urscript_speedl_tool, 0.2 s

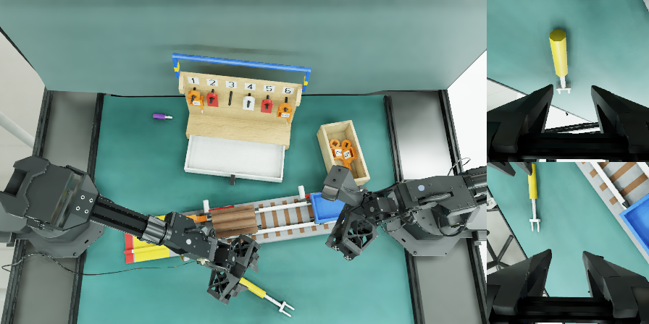R 204 834 123, -43 88 -18, 48 39 78, 32. L 28 967 42, 44 87 -23, 51 -4 86, 38. Camera 1035, 1 94 33, 100 -1 0

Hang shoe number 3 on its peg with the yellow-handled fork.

speedl(in_tool([0.000, 0.000, 0.000, 0.00, 0.00, 0.00]), a=5) # right
rq_move(138) # right
speedl(in_tool([-0.004, -0.017, 0.045, 0.07, 0.13, -0.05]), a=5) # left
rq_move(121) # left
